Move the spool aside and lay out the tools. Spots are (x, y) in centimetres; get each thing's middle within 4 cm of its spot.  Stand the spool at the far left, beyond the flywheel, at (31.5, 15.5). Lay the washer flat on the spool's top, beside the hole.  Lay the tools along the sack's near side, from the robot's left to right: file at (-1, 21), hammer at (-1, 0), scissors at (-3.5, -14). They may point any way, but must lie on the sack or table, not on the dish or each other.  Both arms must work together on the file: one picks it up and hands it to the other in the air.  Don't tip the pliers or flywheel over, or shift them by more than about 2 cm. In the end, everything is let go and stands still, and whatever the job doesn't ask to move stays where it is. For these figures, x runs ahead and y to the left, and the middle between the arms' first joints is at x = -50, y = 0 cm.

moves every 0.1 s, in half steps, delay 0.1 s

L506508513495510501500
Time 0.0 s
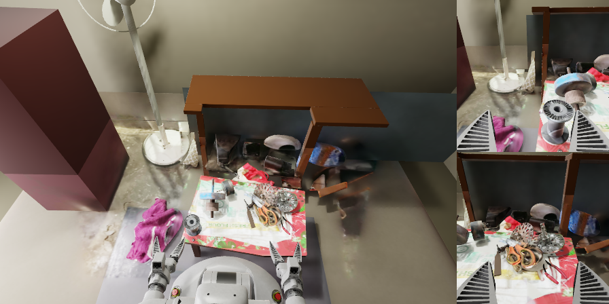C548 R566783353505538592600498495119e539732193 L433781358500536593600501499119e444734197

L512516523487520502500
L523520544482534503500e383606566
L529522557479542504500e344630612
L535520567478548506500
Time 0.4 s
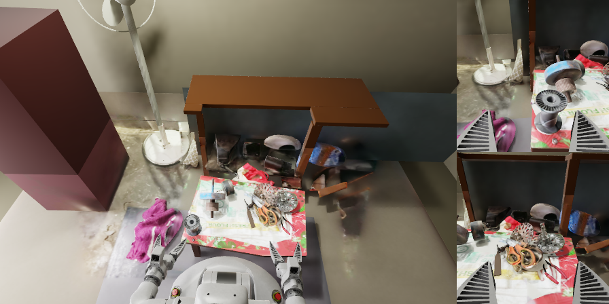C548 R566783353505538592600498495119e539732193 L436788363519549585598501478119e427747210

L533520570476548505500
L526522574477546512500
L520522572480546518500
L520524568482546519500
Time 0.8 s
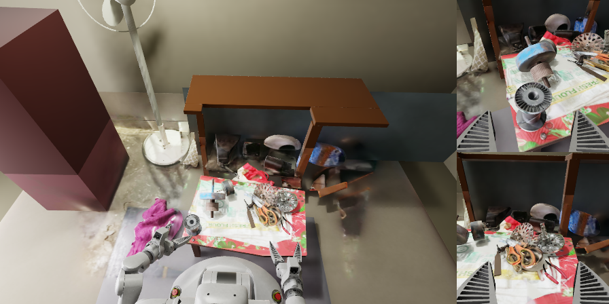C548 R566783353505538592600498495119e539732193 L443795375541564565585499447119e397758243

L515526565482544519500
L505518554486532515500
L497506545492522514500
L499500525496512507500
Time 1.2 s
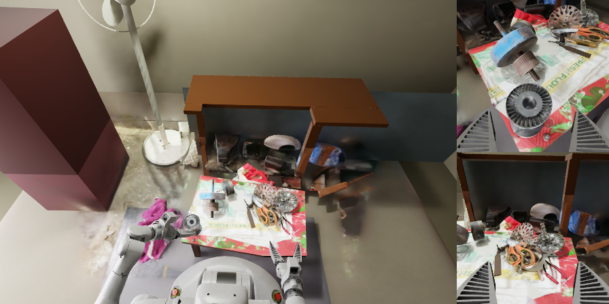C548 R566783353505538592600498495119e539732193 L447801384548575546570499428119e381749269

L496494514
L501498503
hold
hold
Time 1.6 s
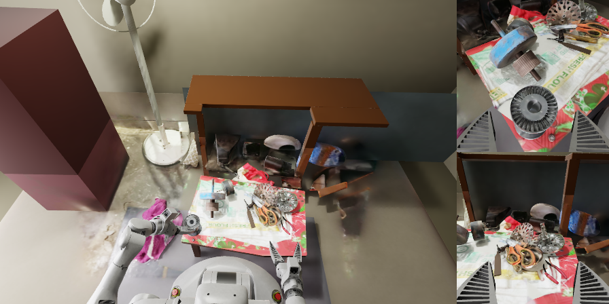C548 R566783353505538592600498495119e539732193 L446800386548576545568500427119e380747275

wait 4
L509514508
L519530516
L518536525
L519536527
L517534526
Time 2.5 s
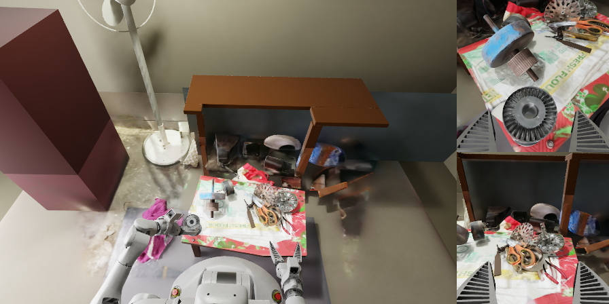C548 R566783353505538592600498495119e539732193 L451807388548576544568499426119e381749277

L515530525
L506516517
L499502509
L495498504502498501460
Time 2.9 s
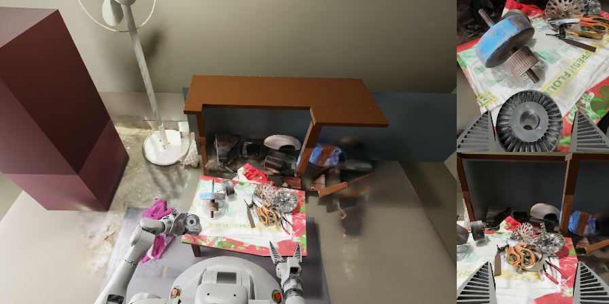C548 R566783353505538592600498495119e539732193 L454811391549576544568499427119e383752279

L495500504502500501460
L496500502502500501460
L495500501502498501460
L495500501500498500460
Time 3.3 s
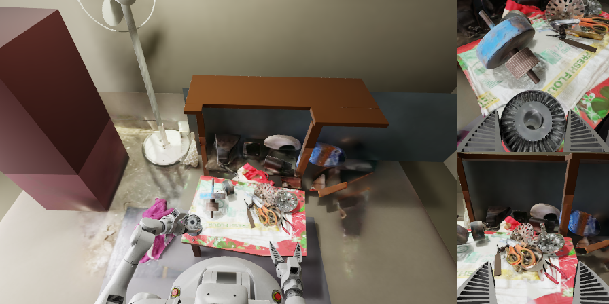C548 R566783353505538592600498495119e539732193 L453811391548575545568500427099e383752279

L497500501500500500460
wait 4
L499472506
L497442512500504500490
L497406537501516498490
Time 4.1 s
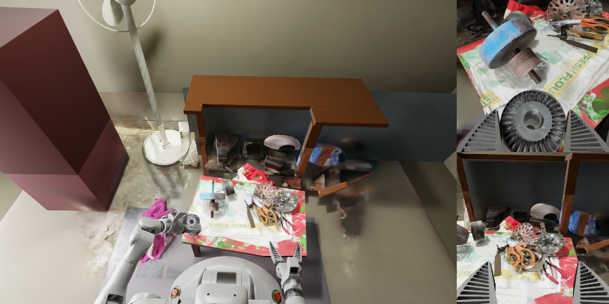C548 R566783353505538592600498495119e539732193 L453807392549576544567499426099e382748283

L491386562501524498490
L484376579502526501490
L481370584504526500490
L480378602505522499490e493380598
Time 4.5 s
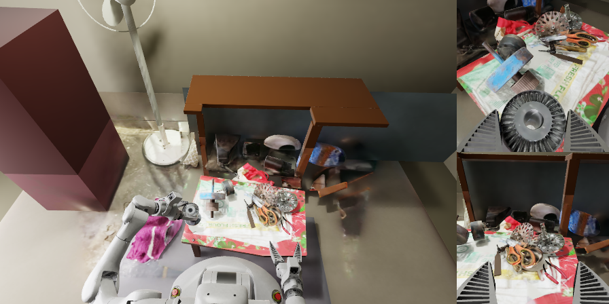C548 R566783353505538592600498495119e539732193 L452787403557576532552497415099e379733300

L483390615506518497490e509388603
L474410643514486492490
L485436651517462487490
L505490633512456484490
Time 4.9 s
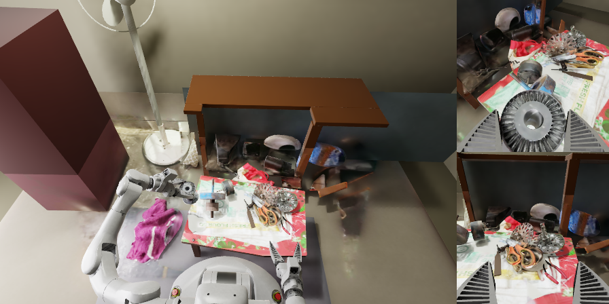C548 R566783353505538592600498495119e539732193 L447772428558571541558500418099e382723315

L513510628509458484490
L525532619505458487490e561560545
L537540615504456489490
L556550598496452495490
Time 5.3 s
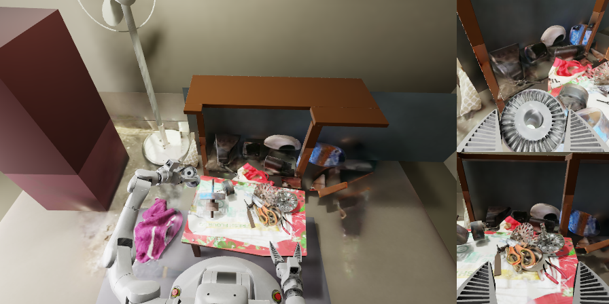C548 R566783353505538592600498495119e539732193 L448777455546563563581499441099e395733324

L569562584486450504490
L586566574481450505490
L597566568482450503490
L596570550485462503490
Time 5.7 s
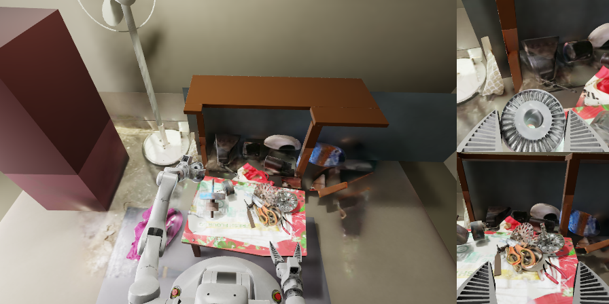C548 R566783353505538592600498495119e539732193 L455793472514572568598500479099e420738337

L590570537490476501490
L552566521496488500490
L530564508
L507546504
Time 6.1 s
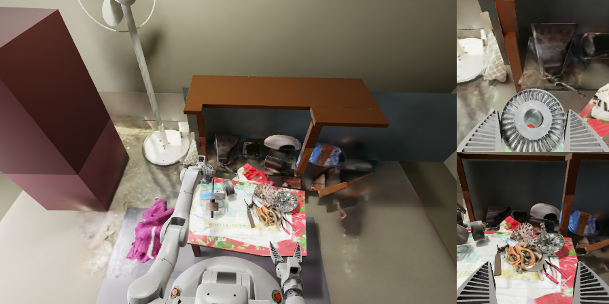C548 R566783353505538592600498495119e539732193 L466807476507576565599500490098e437734344

L503528502
L503510502
L503500502
L503498502
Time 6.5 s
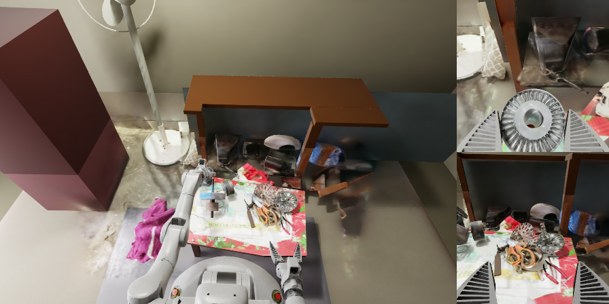C548 R566783353505538592600498495119e539732193 L466811476507576565600500490098e437734344

L503498502
L502498501502502501523
L503498499502502501523
L503498499500500500521
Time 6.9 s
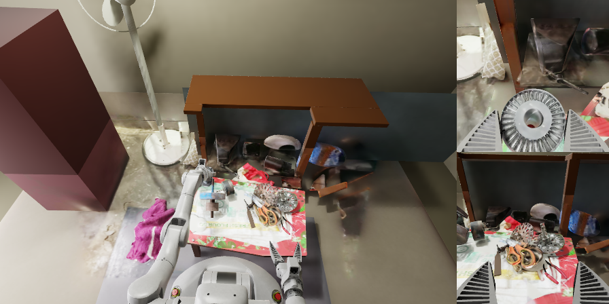C548 R566783353505538592600498495119e539732193 L467811477507575566599500490115e437734344

L501500498500500500505
hold
hold
hold
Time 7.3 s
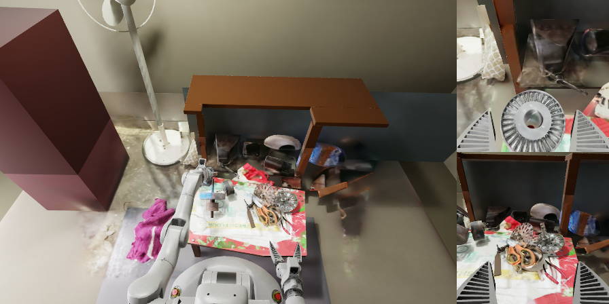C548 R566783353505538592600498495119e539732193 L467811476507575566599500490118e437735343

hold
hold
L500472493
L498442487
L484428468505514499500
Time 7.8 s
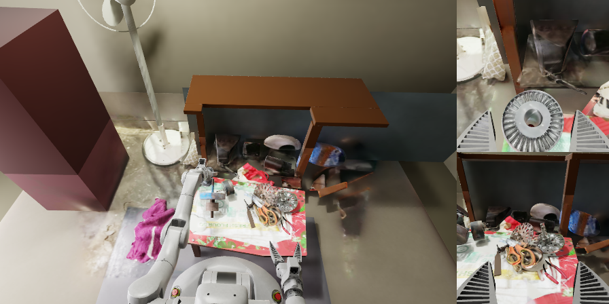C548 R566783353505538592600498495119e539732193 L467805475507575566599500489118e433738341

L470428448512528495500
L443452423517542494500
L430468410519548495500
L417492393516538500500
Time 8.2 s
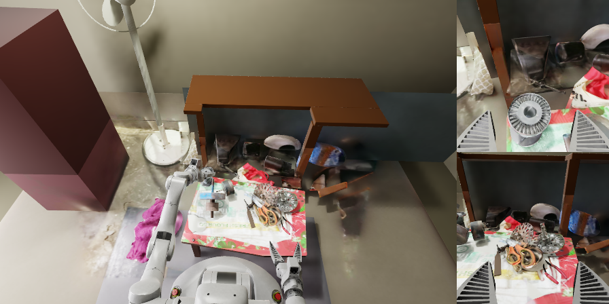C548 R566783353505538592600498495119e539732193 L462792462531566568592497461118e415747328

L427502383513528501500
L445520373509520501500
L456532365506518501500
L467540360504518500500
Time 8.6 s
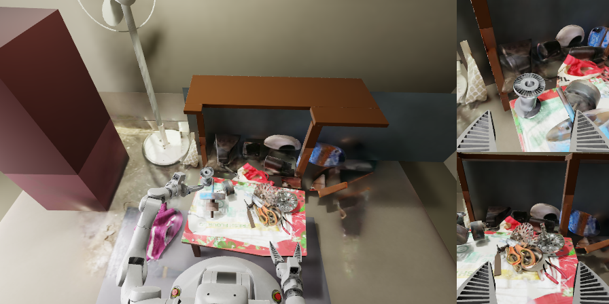C548 R566783353505538592600498495119e539732193 L450792438543560568585500447118e394752303

L470542362505518499500
L482552362503512499500
L490562359497506501500
L507572362490490501488
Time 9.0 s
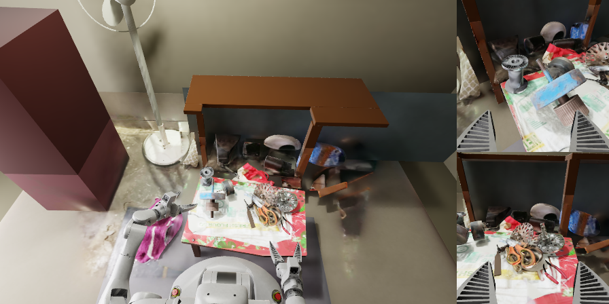C548 R566783353505538592600498495119e539732193 L444799413548557567580502441118e388756277

L517576368486476504488
L524578373484468504483
L525578378484468504491
L529576383484470504486
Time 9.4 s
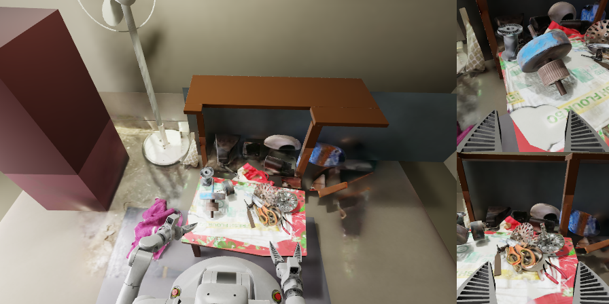C548 R566783353505538592600498495119e539732193 L448813389532565569590501457095e396762255

L525572390485470503491
L516564430490480501494
L509560466496490500500
L499534490
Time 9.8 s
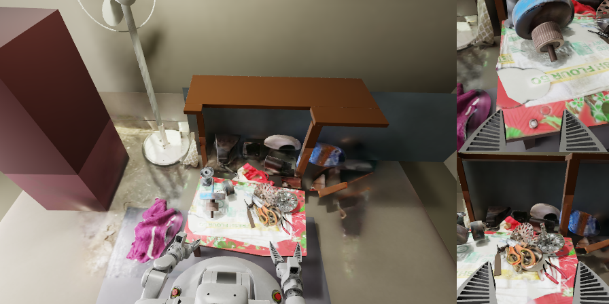C548 R566783353505538592600498495119e539732193 L451826375521571568596500470086e406766242

L500512496e494494494
hold
hold
hold
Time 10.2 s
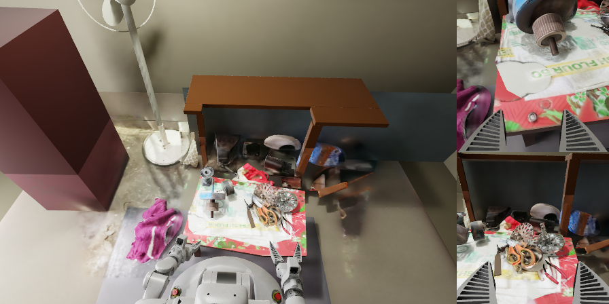C548 R566783353505538592600498495119e539732193 L451828374520571568596500471086e407765240

hold
L501504503500500500478
L501506505500500500478
L502508508500502500491
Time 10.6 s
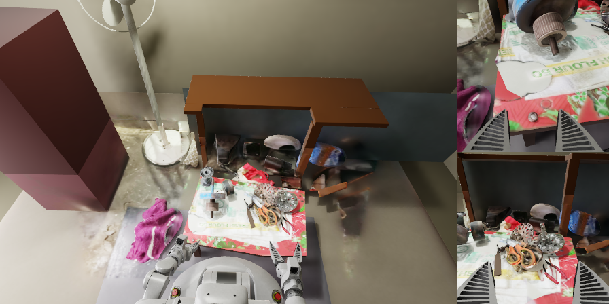C548 R566783353505538592600498495119e539732193 L451829374520571568596500471061e406765241

L502504508
L503504506501500498480
L505506508501500498480
L505508508500500500490
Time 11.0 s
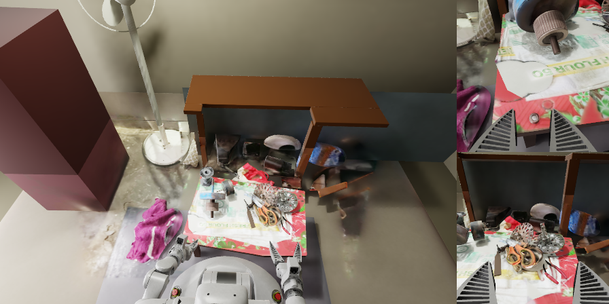C548 R566783353505538592600498495119e539732193 L451830375520571568596500471039e406766242

L505504508
L500504507500500500493
L499508506500500500492
L500508504500500500495
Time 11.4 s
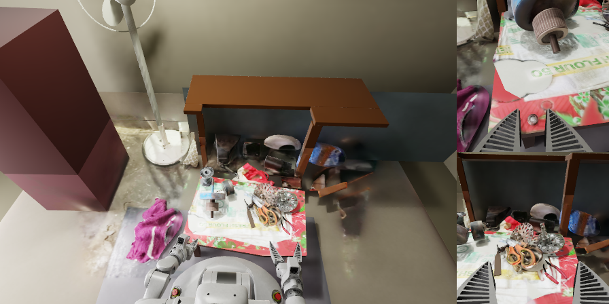C548 R566783353505538592600498495119e539732193 L452832376521571567596500471032e406766242

L502504504
L501504503
L501504503
L499504502
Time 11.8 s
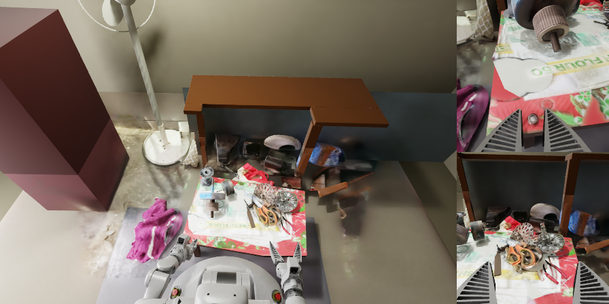C548 R566783353505538592600498495119e539732193 L452833376521571567596499471032e406766243

L499504502e490494501
L499506502e490494501
L500500500
L500500500
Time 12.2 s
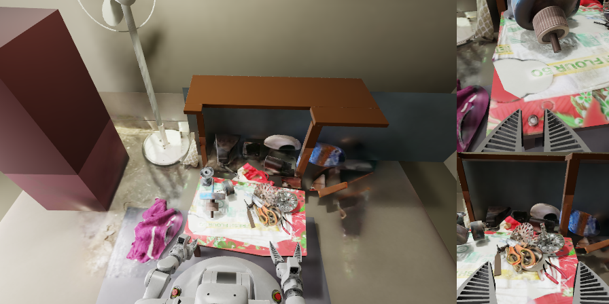C548 R566783353505538592600498495119e539732193 L452833377521571568596500471032e406766243

hold
hold
L499498502500500500468
L499498502500500500468
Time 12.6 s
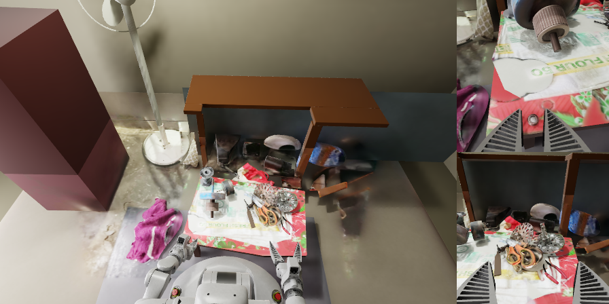C548 R566783353505538592600498495119e539732193 L452833377521571567596500471015e406766243

L500498500500500500486
L500500500500500500486
L500500500500500500486
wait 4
L498472508
L498444515503502499490
L494422557506508497490
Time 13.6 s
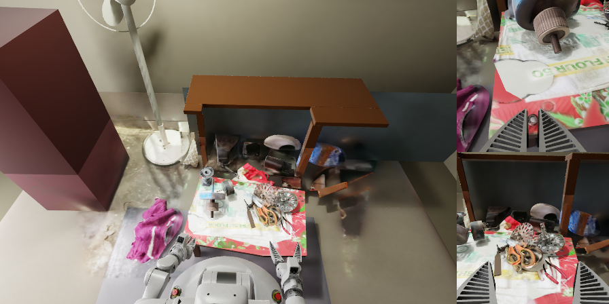C548 R566783353505538592600498495119e539732193 L451828378521571568596500470015e404766247

L489420589508512498490
L481416612512512500490
L481418614511514497490
L484418618511514497490
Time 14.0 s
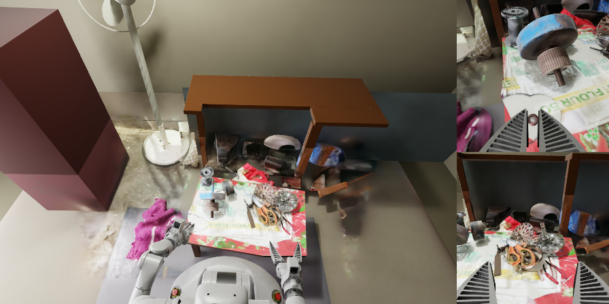C548 R566783353505538592600498495119e539732193 L450813396529566569592499462015e399766263

L485420621512514500490
L495424622510504499490
L505426626511496497490
L518430627510490494490e522490608
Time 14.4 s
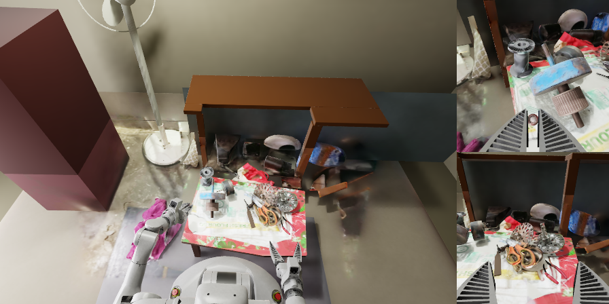C548 R566783353505538592600498495119e539732193 L448799419533562572591500458015e396763285

L523436627510488494490e531490604
L524444628510488494490
L528448630511486493490
L531472632497478498490
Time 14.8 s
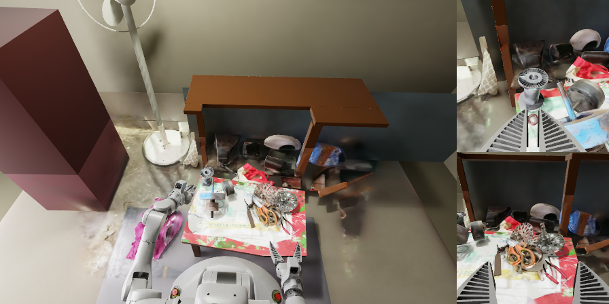C548 R566783353505538592600498495119e539732193 L453790444528556578594499467015e406760306

L536494632482472503490
L542504622476472505490
L543510609478474506490
L536526570486484504490
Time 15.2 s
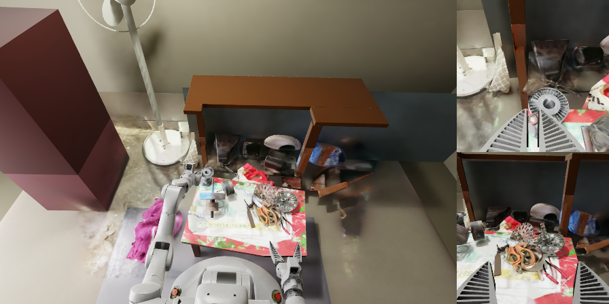C548 R566783353505538592600498495119e539732193 L457795467509569572599500488015e422751329

L529528538496496500490
L506524513
L501506505
hold
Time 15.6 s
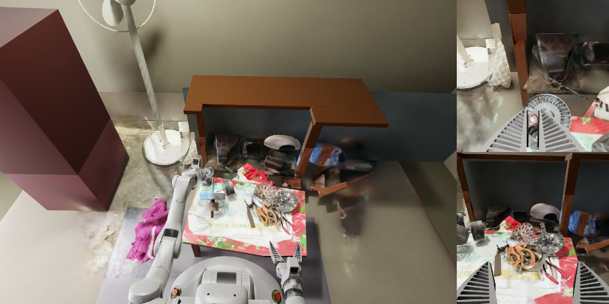C548 R566783353505538592600498495119e539732193 L460799472508570571599500489015e429745336

hold
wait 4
R486518520496496500500 L500514500
R472536539491492499500 L500526500
R452554569487488499500 L499530497
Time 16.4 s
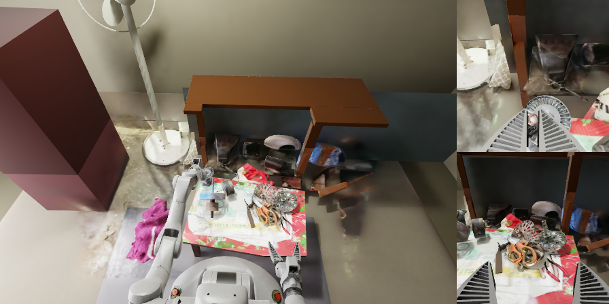C548 R563787356503542591600498498119e541740198 L461800473508570571599500489015e429745336

R444568588484484500500 L498524496
R441570596485482498490 L497514498
R439570599485482498490 L497508498
R439572599485484498460 L498504499499500502514
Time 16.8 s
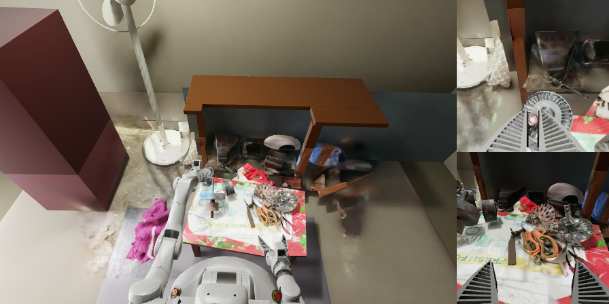C548 R551804372493554584600499509108e548762218 L460803472508570571599500489015e429746336

R444572599485484498464 L498504499
R449572595485484498460 L498502499500500500515
R449572591485484498468 L498500499500500500506
R465562563491490499473 L499480497
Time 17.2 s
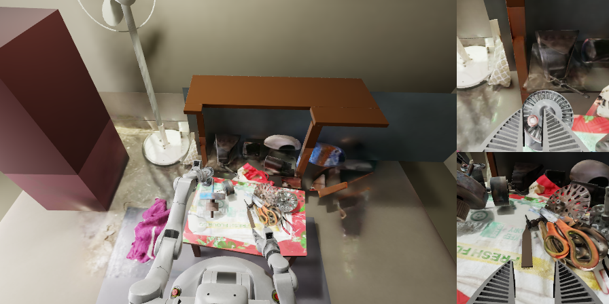C548 R540821389485564576598500520039e552775240 L460803472507570571599500489029e429746336

R481550535497494501492 L499462495
R490528513 L496438484508506498512
R492510505 L495428469516514496512
R494500503 L488450465514512496512
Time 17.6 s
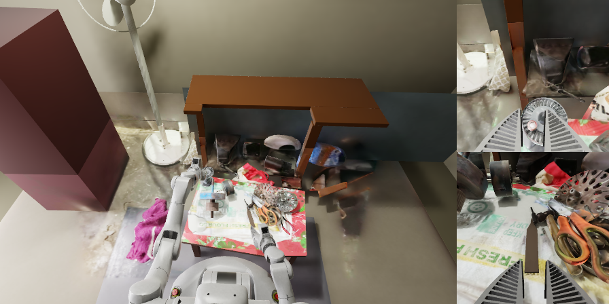C548 R538827393483565574597500522032e553778248 L461791470512565575599500484038e426747333

R495498501 L487472471509508501507
R493498500 L493488484e470506484
R493498500 L498500492e481498493
R495498501 L493502500
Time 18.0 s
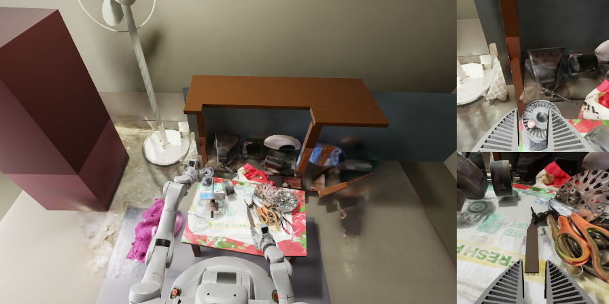C548 R538827393483565574597500523032e553778248 L459787466515563577598501481044e420751329

hold
hold
hold
hold
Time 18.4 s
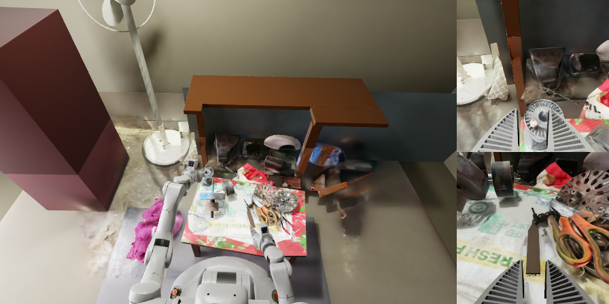C548 R538827393482564574597500523032e553778248 L459787466515563577598501481044e419751329

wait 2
R498502503
R499506506
R499508509
R499506506
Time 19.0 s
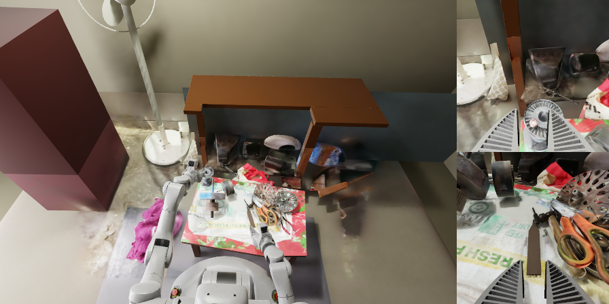C548 R537828394482564574597500523032e553778249 L459787466515563577598501481044e419751329

R499506506
R500506507
R501506510
R502506508
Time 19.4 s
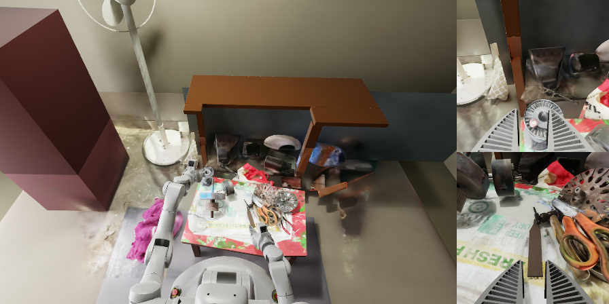C548 R536829395482564574597501523032e552778250 L459787466515563577598501481044e419751329

R502506508499502497500
R502506508
R507508509
R508510507
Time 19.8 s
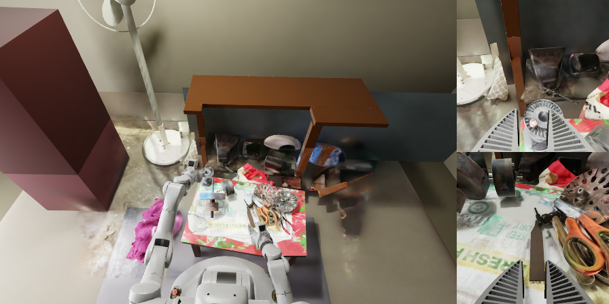C548 R535830396482565574597501523032e552778252 L459787466515563577598501481044e419751329

R506506506
R507504504
R508506502
R508506502
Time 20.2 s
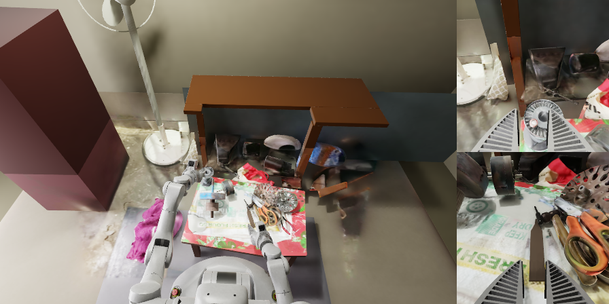C548 R535831397482565574597501523032e552778252 L459787466515563577598501481044e419751329

R508506502
R508506502
R508506502
R509506501
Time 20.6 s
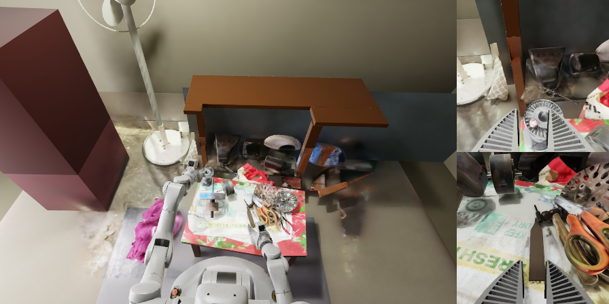C548 R535832397482565574597501523032e552778252 L459787466515563577598501481044e419751329

R509506501
R507506500
R507508500
R508508498
